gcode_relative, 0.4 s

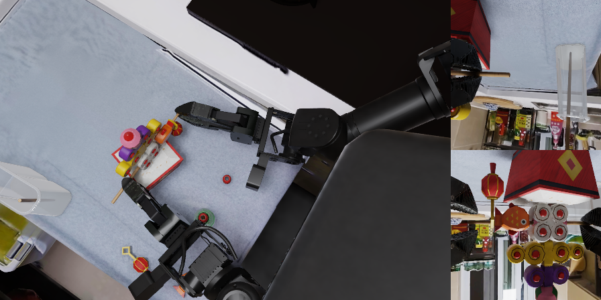R 405 -146 123, 95 32 -2, 2 1 100, 23. L 408 37 121, 92 -18 -34, 34 0 94, 5. Camera 176 27 926, 12 -19 -97, -84 -55 0

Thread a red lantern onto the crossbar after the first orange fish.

T1 G91 G1 X0.5 Y0.0 Z-0.8 A-0.1 B0.4 C0.0 S0.0
T2 G91 G1 X0.0 Y0.0 Z0.0 A0.0 B0.0 C0.0 S0.0
